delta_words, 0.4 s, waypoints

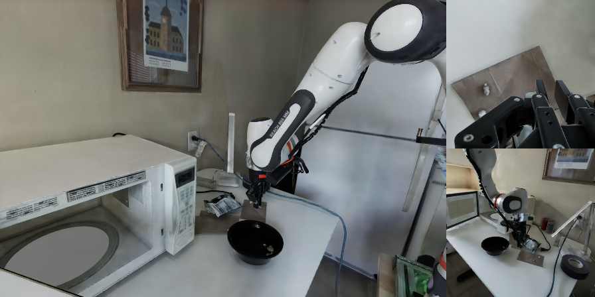R 163 440 767, 9 99 10, -62 14 -77, 18. Camera 522, 2 27 96, 100 -6 0

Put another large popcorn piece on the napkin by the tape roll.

R right 2 up 9 near 74 cw 2 open 1
